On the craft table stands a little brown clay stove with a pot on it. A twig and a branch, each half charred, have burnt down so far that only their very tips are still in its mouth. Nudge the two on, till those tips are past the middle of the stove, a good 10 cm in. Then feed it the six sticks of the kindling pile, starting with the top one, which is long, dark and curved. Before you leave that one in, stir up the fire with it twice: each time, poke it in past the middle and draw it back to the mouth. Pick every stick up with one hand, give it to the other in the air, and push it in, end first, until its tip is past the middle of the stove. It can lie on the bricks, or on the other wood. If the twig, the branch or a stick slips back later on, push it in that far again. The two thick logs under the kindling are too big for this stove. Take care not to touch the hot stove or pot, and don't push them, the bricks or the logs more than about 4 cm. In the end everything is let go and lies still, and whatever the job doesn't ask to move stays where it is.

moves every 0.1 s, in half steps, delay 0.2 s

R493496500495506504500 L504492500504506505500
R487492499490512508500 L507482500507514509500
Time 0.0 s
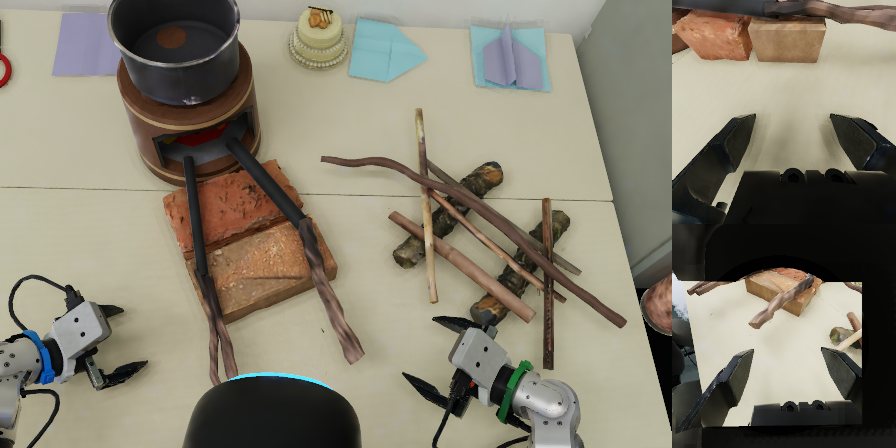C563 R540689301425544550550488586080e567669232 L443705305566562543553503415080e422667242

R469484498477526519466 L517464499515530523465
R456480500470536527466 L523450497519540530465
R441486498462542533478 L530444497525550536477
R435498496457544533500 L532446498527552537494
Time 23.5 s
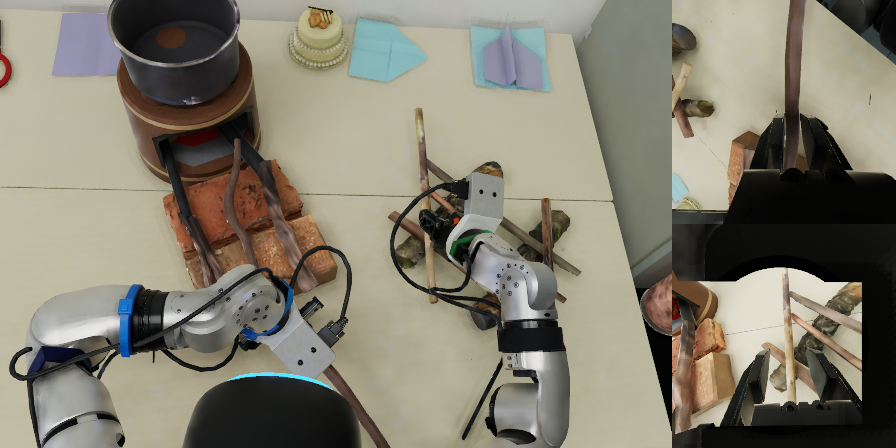C563 R547688348477564573595531503042e563659274 L503692298539592495429526434016e442651291

L491500515
L466498561
L453498588
L438498609
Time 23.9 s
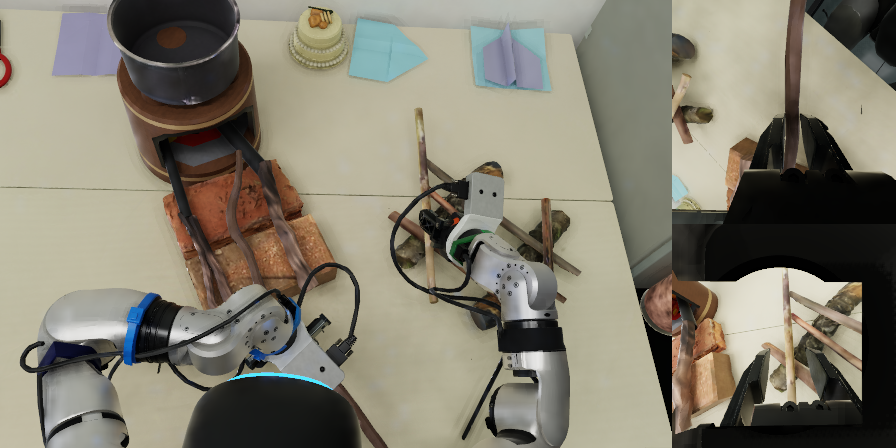C563 R547688348477564573595531503042e563659274 L503692296538593497430526433016e444651292

L432498618
L435496615
L436496608
L456492578
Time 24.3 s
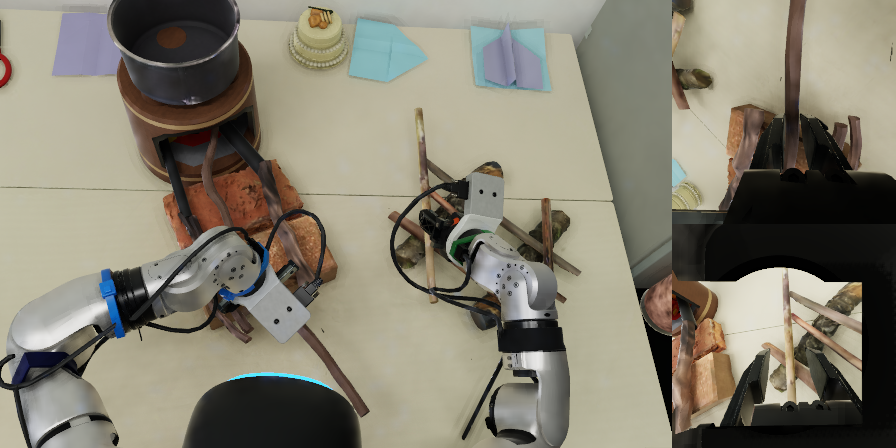C563 R547688348477564573595531503042e563659274 L492693315537593497431526433016e438649290

L472492551
L496492507
L514492480
L542492437
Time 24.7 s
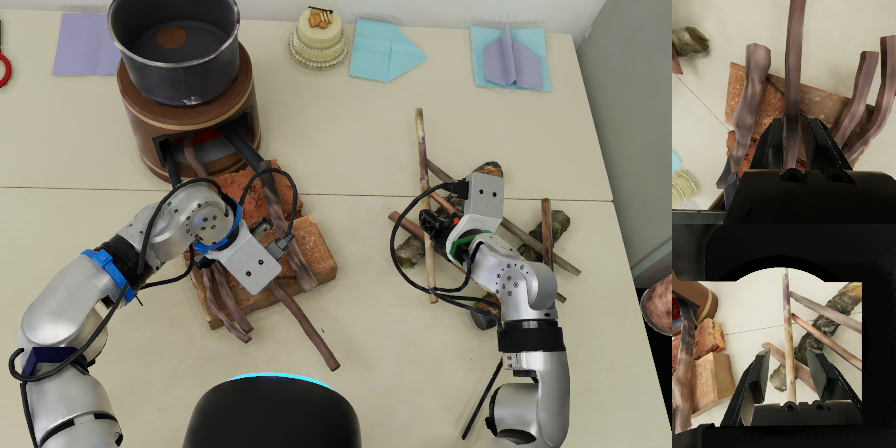C563 R548688348477564573595531503042e563659274 L485694327537593497430525433016e440648291

L562494407
L574496383
L577498374
L565500385
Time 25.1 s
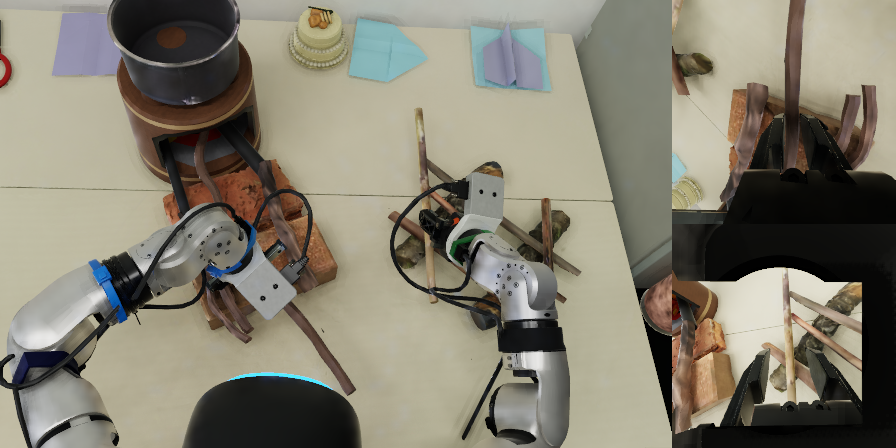C563 R548688348477564573595531503042e563659274 L492692317538593497430526433016e439649290

L555500400
L533500440
L518498469
L504500493
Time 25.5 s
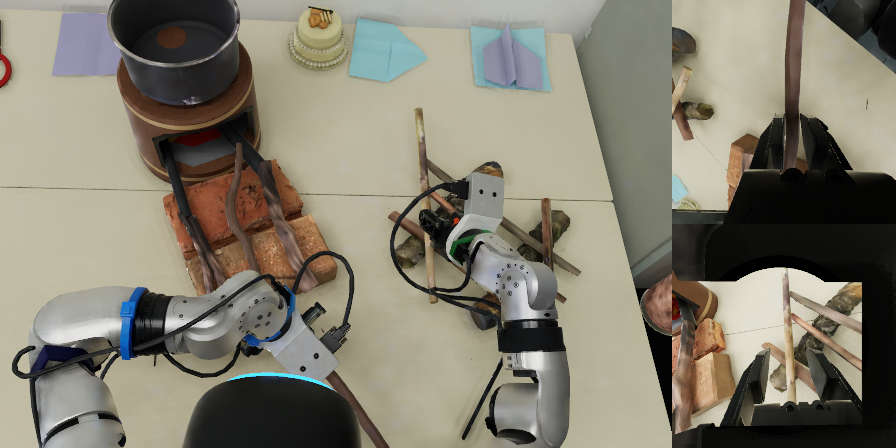C563 R548688348477564573595531503042e563659274 L504692297539592495430526434016e443651292

L502498497
hold
hold
hold
